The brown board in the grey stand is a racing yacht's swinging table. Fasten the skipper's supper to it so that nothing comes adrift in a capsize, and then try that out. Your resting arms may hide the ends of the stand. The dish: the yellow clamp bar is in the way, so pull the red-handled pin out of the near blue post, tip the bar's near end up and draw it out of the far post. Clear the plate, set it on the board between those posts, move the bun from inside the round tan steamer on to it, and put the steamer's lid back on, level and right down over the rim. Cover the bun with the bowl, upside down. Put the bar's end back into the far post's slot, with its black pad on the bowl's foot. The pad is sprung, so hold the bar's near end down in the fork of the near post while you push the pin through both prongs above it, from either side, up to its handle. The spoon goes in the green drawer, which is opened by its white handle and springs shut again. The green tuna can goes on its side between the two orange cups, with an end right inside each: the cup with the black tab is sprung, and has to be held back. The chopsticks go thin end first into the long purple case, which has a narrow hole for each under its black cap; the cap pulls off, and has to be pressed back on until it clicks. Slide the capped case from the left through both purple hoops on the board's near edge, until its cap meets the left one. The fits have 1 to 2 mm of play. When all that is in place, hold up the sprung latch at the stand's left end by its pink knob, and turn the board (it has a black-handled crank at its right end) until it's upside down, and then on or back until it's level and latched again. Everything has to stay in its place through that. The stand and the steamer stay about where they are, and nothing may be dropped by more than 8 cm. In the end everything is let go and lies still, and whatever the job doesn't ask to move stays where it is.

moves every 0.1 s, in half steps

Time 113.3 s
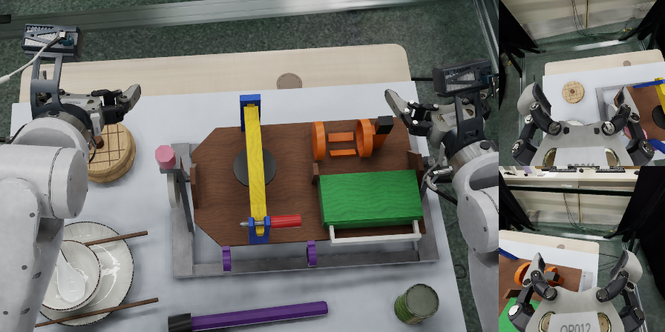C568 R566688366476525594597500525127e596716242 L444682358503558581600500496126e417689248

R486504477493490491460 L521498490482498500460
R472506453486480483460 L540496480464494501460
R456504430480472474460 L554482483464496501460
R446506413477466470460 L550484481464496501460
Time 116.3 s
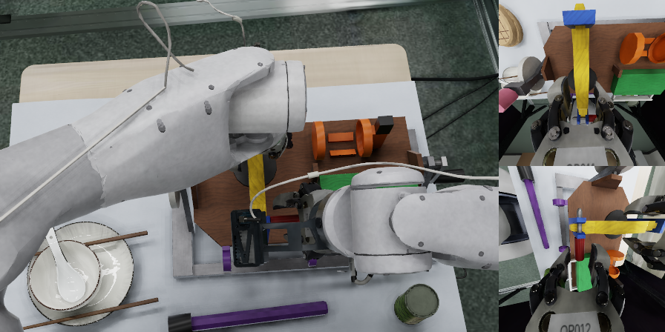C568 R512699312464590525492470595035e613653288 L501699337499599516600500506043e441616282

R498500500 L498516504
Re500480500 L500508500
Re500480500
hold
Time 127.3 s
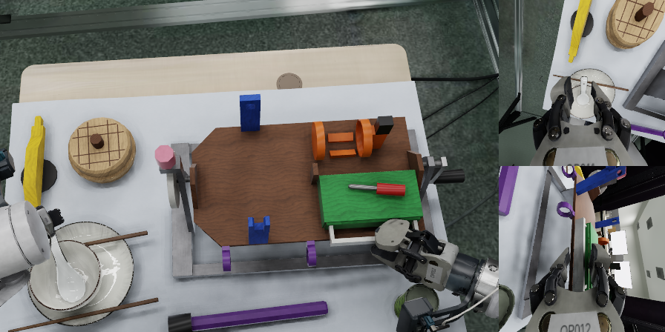C568 R546717309413525543495409542035e649657236 L415722317482591537591501541033e389629234

L498496504
L496498502
L496498502
L496498502
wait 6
R500500500500498500465 L502526500500504500500
R500500500500498500465 L508550499500506500500
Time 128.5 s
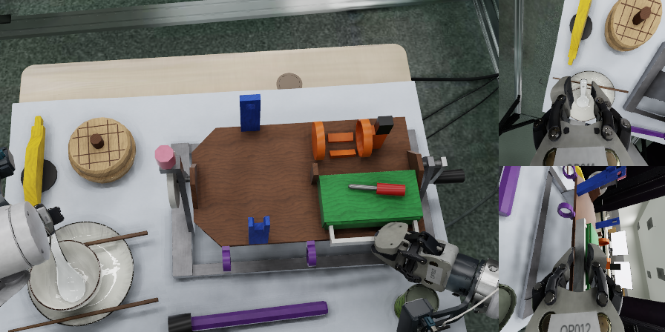C568 R546717309413525543495409542022e649657236 L415724318483590539592500540033e389630235

R500500502500500500478 L509554491
R500502502500500500479 L505540492498504500500
R500500502502500500479 L502530498
R500500502502500500479 L500528498
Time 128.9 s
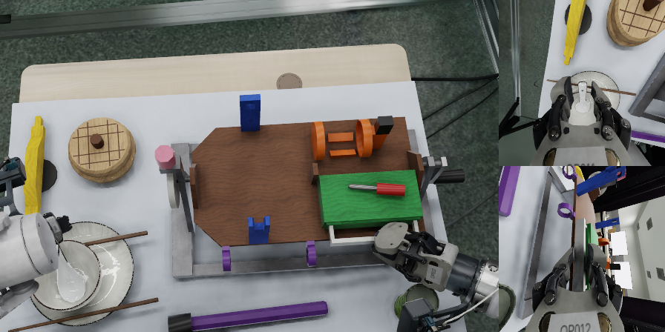C568 R546717309413524543495409542022e649657235 L416731318484591539593501538033e390631238

R501500488 L500518496
R502500474 L502508496
R503502464 L502502498
R504502462 L502502498
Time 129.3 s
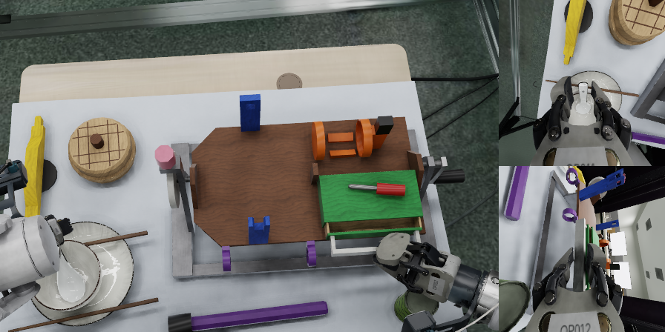C568 R546717304413524543495409541022e649656232 L416733317484591539593501538033e390632238

R504500462 Le505490511
R503500464 Le505488511
R503502464
R503502464
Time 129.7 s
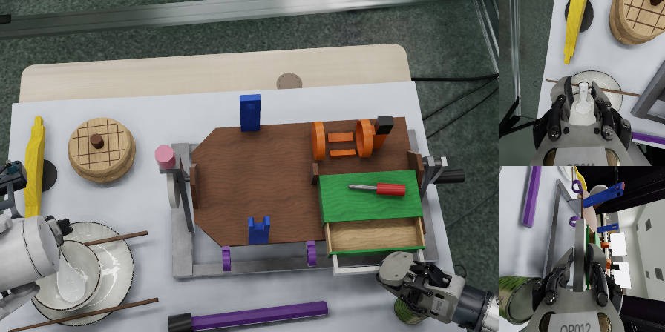C568 R547717296413524543495409541022e650654227 L415733317483591538593501538033e390630239

R503500464 L504502500
R503500464 L504502500
R502500478
R501502492
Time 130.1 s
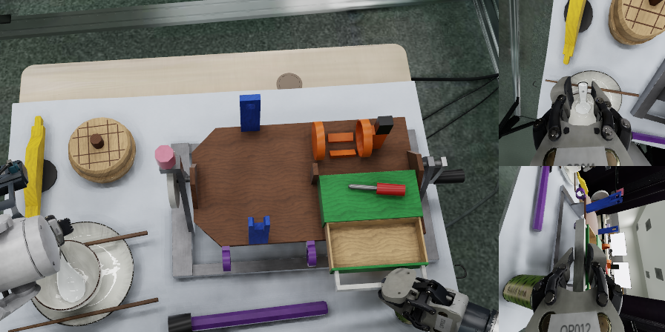C568 R547717291413524543495409541022e650652224 L416733317484591539593501538033e390630239

hold
hold
hold
L500500500500500500467
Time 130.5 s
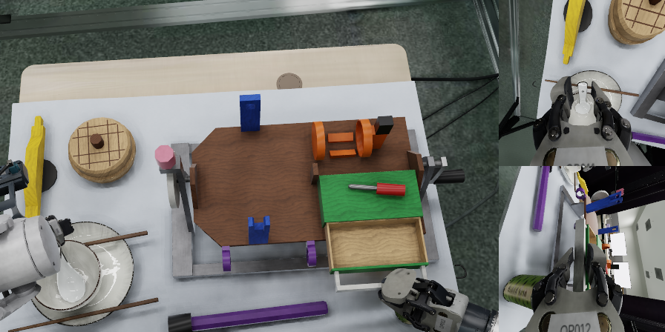C568 R547717291413524543495409541022e650652224 L416733317484591539593501538033e390630239

L500500500500500500467
L500500500500500500480
L500500500500500500484
L500500500500500500484
L500500500500500500484
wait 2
L502480500
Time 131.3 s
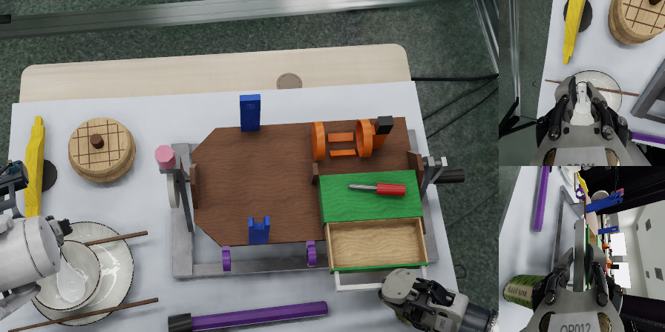C568 R547717291413524543495409541022e650652224 L416733317484591539593501538017e390630239

L502460500
L515436511497512508490
L531422517493522513490
L550406527490532517490
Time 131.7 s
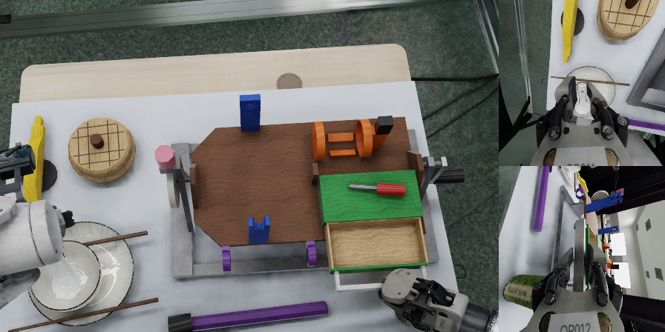C568 R547717291413524543495409541022e650652224 L421720318482592535596508527017e392623240

L557398531488538519490
L561394534488542521490
L557394533488542523490
L560404528490538521490
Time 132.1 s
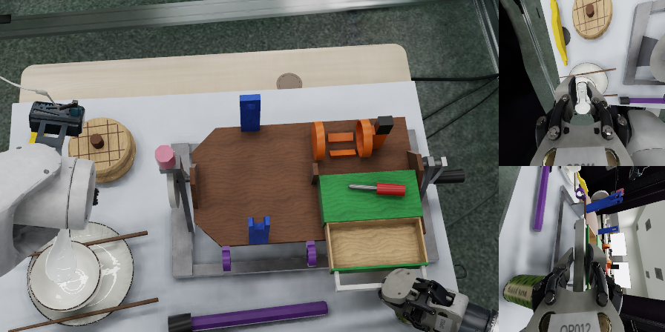C568 R547717291413524543495409541022e650652224 L433701323479593530597524496017e402608249

L566412524492536517490
L575426513493534515490
L578434505495532514490
L587452494497530510490e536478521
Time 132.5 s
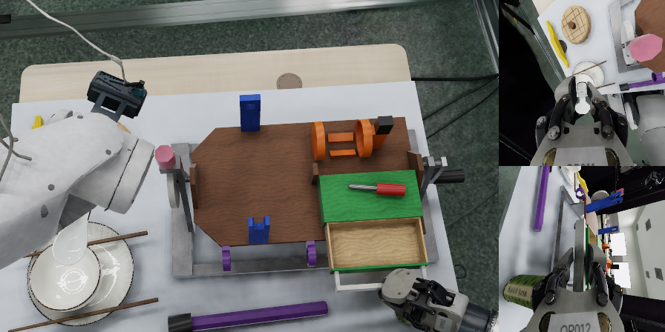C568 R547717291413524543495409541022e650652224 L449687324476593530590532471017e413598254

L591462488499526506490e532488523
L603480475498524502490
L605490468500524500490
L608500462502522500490
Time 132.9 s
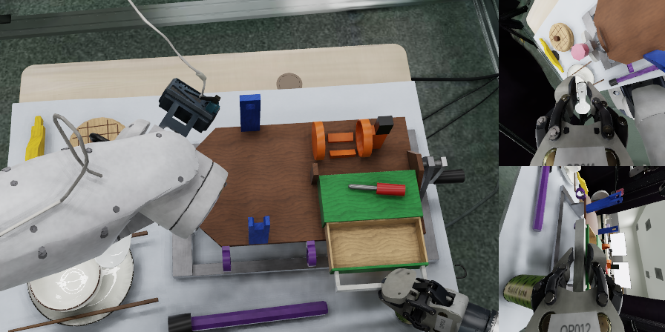C568 R547717291413524543495409541022e650652224 L469683319480592533583534456017e421595259

L610506458502520498490
L614510458498524496490e546510542
L614514462498526496490e548516545
L613518468496528496490
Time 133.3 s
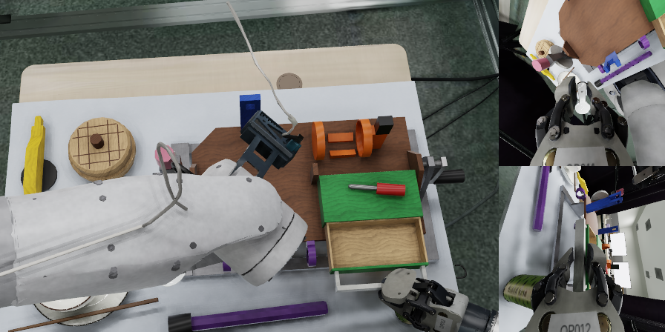C568 R547717291413524543495409541022e650652224 L492686312488593535575532443017e431596267

L613518472494530495490
L614520480492534495490
L614524482490538495490
L614528488489540493490
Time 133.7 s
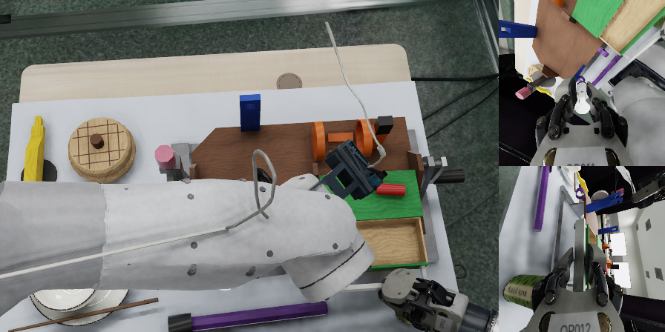C568 R547717291413524543495409541022e650652224 L513690307498595531561526425017e443599274

L613530492489540493490e558550542
L613534498486542495490e562560542
L615538499480546494490
L614536505482548494490
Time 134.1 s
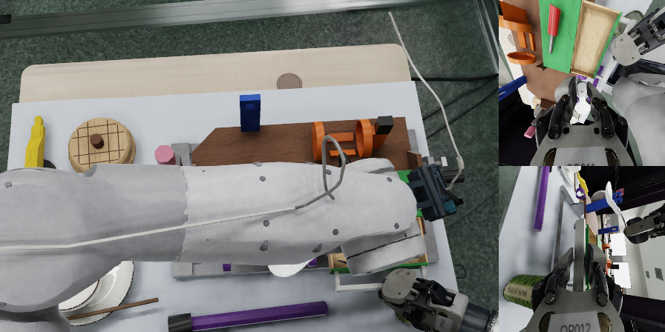C568 R547717291413524543495409541022e650652224 L537697306511598519533515407017e457609282

L612536508484546495490
L602534505484542495490e577572515
L592530506486536495490e572574509
L568520504488524495490
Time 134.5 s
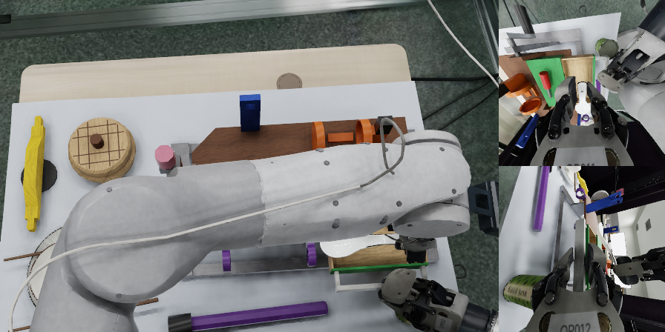C568 R547717291413524543495409541022e650652224 L559705306518598502498502400017e473623284

L544512504492514497490
L519504508498506498490
L506502505
hold
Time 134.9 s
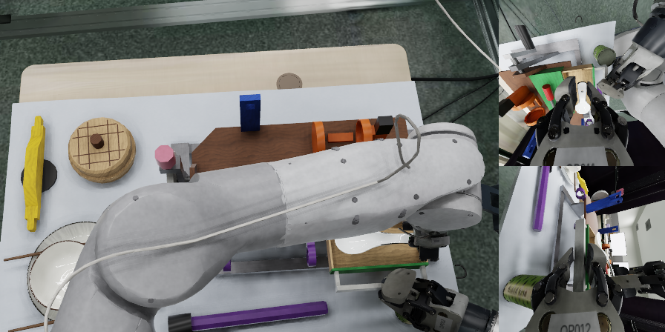C568 R547717291413524543495409541022e650652224 L564706307519598499494500400017e478627284

hold
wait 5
L502510500
L502522502
L500530502
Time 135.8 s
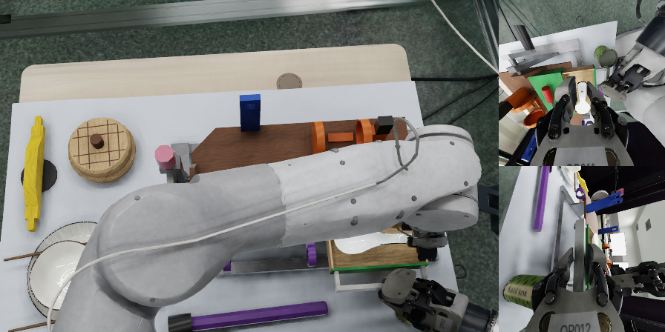C568 R547717291413524543495409541022e650652224 L564709307520598499494500400017e478628284

L500532500
L500530498
L500530498e502534504
L496518500e495530506
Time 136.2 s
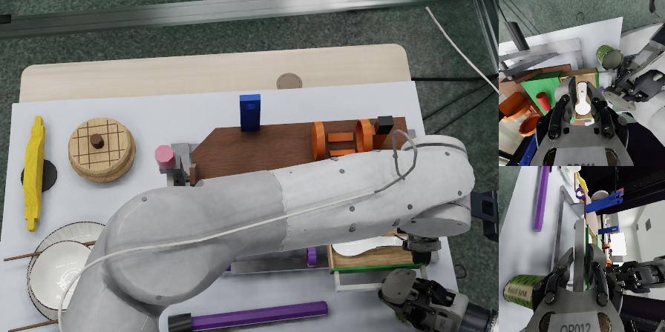C568 R547717291413524543495409541022e650652224 L563714308519598500493501400017e478632285

L494506495
L494502497
hold
hold
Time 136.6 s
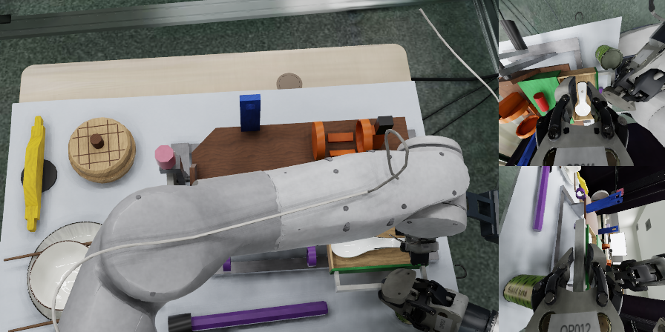C568 R547717291413524543495409541022e650652224 L563715307519598499494500400017e477633285

hold
L500502500498498502514
L500502500498498502513
L500500500500500500511
hold
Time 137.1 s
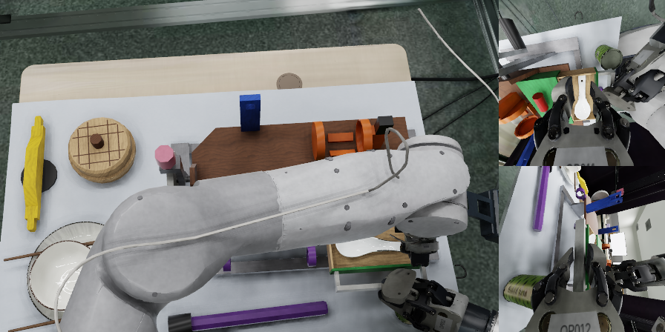C568 R547717291413524543495409541022e650652224 L563715307519598498494500400029e478634285

hold
hold
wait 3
L500476502
L500454502
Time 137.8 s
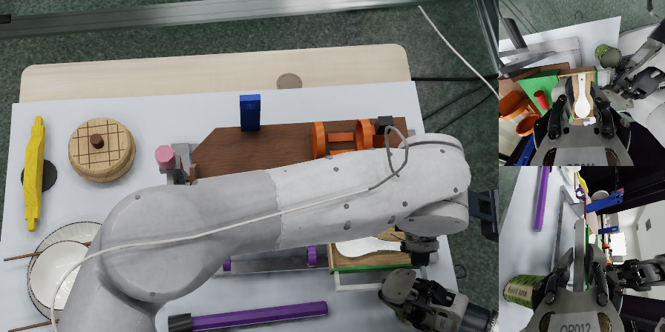C568 R547717291413524543495409541022e650652224 L563714307519598499494500400029e477633285

L494446495500500496500
L487450491501498492500
L454468476502494476500
L427484459502490462500
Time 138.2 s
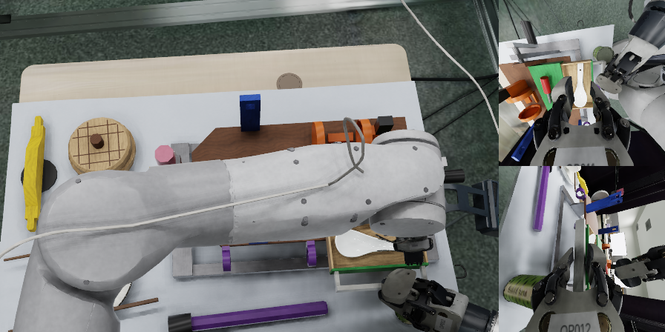C568 R547717291413524543495409541022e650652224 L559704306529596501497502400029e466628287

L399500444500488458500e300538494
L396506434500490454500e296560465
L396506428499490450500
L396506432498488452500
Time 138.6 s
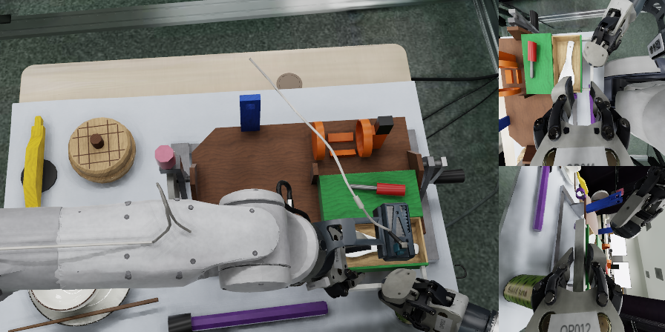C568 R547717291413524543495409541022e650652224 L536703296563577509509505400029e422637277

L403510437498488458500
L415510444498488462500
L440508458496492474500
L459510470495494486500
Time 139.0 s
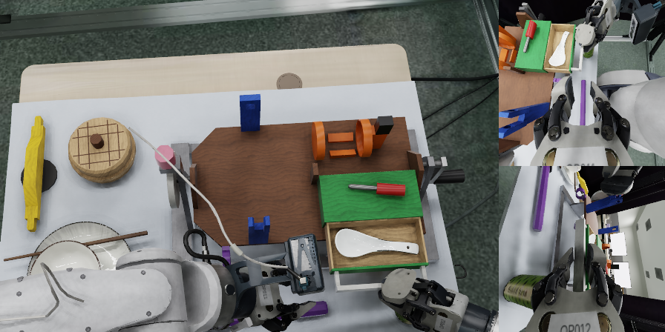C568 R547717291413524543495409541022e650652224 L521703287579560514517502401029e399643258

L483504484499498492500e479516466
L495504491e491514485
hold
hold
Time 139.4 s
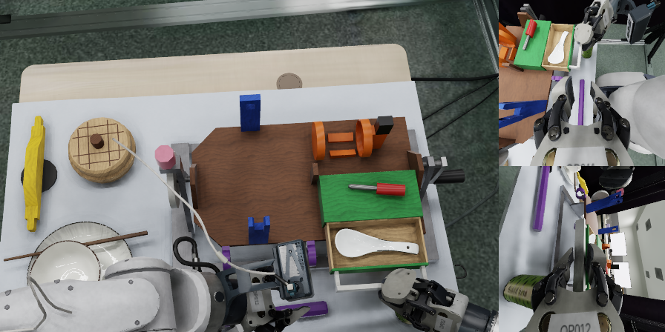C568 R547717291413524543495409541022e650652224 L520704286580558515517501402029e397645254

hold
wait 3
R498500518
R499500536
R498500544
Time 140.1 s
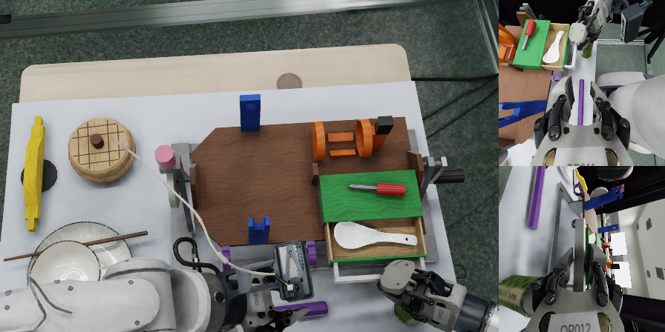C568 R547717295413524543496409542022e650654226 L520704286580558514517501401029e397645254

R498500544
R498500546
R498500546
R498502546
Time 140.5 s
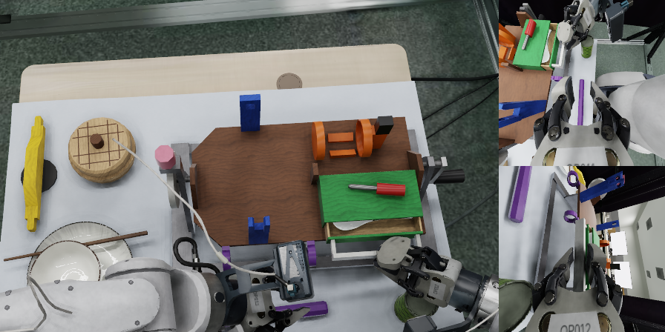C568 R546717304413524543496409542022e649656232 L520704286580558514517501401029e397645254

R498502546
R499502528
R499502508
hold
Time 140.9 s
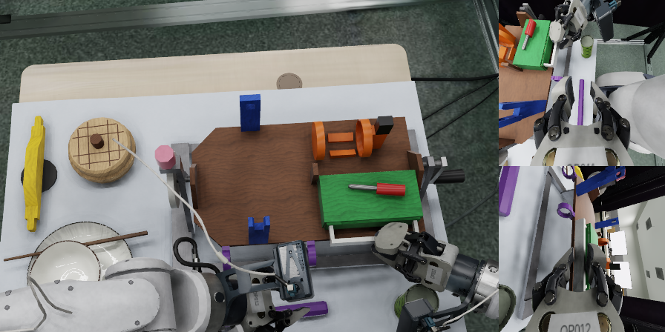C568 R546717309413524543496409541022e649657236 L520704286580558514517501401029e397645254

hold
R500502502500500498519 L500500500500500500540
R500502502500500498519 L500500500500500500540
R500500500500500500515 L500500500500500500540
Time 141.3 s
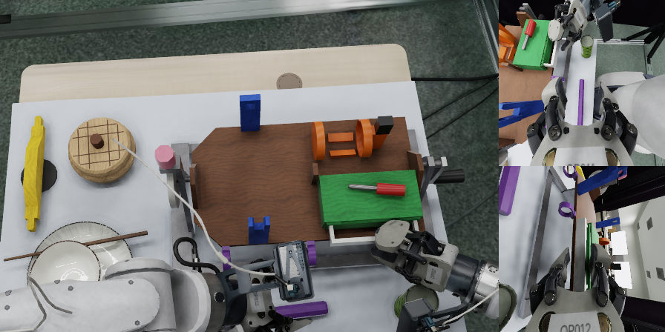C568 R546717309413525543495409542036e649657236 L520704286580558514517501401061e397645254

L500500500500500500523
L500500500500500500511
hold
hold
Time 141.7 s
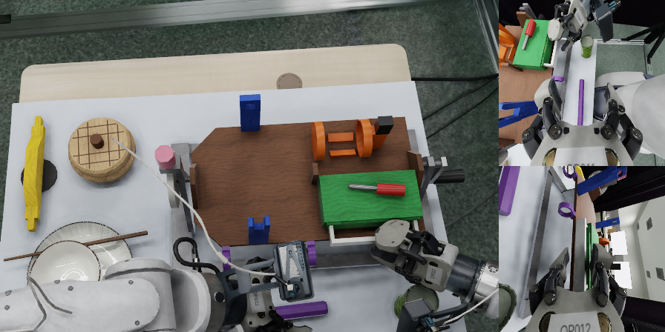C568 R546717309413524543495409542039e649657235 L520704286580558514517501401083e397645254

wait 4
R514496481
R530492461
R536486459492502499500 L518518502500500496500
R535480467486504499500 L538536502501500490500
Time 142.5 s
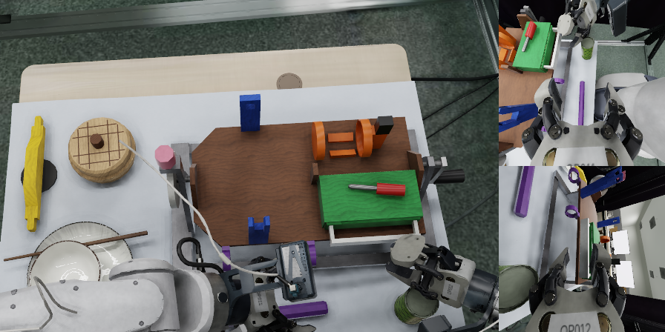C568 R552715302413527542495411545039e650654226 L523705286582556515517502401083e399648256

R537460491474506500500 L558562499501500484500
R539446510464508499500 L570576498502500482500
R535436535460510498500 L577582497500500482500
R530440549456510498500 L576580499500500482500
